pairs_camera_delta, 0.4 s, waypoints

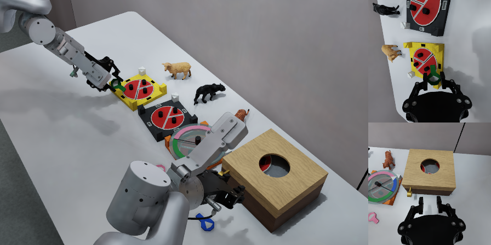R 86 116 702, 58 6 81, 68 51 -53, 29. L -191 -110 1031, 55 41 73, -60 80 0, 27. Camera 717, 0 -71 -70

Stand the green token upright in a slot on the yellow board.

R: position x=+0 y=+0 z=+0 grip=+1 | L: position x=+1 y=-6 z=-1 rotation rx=+28.5 ry=+20.6 rz=+36.6 grip=-27
